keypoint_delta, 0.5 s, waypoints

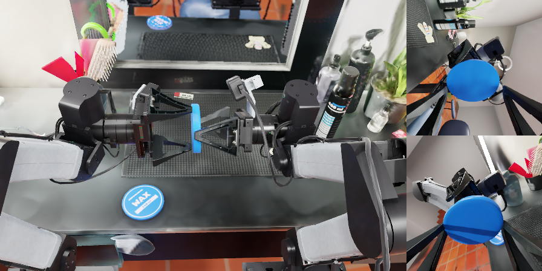R 19 479 460, -100 0 -5, -4 56 83, 92. L -12 475 456, 100 -1 3, -1 -100 -2, 98. Camera 699, 4 73 68, 100 -5 0

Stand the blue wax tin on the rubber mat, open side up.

R500500500498523535502477466 L509503500499495512500504506
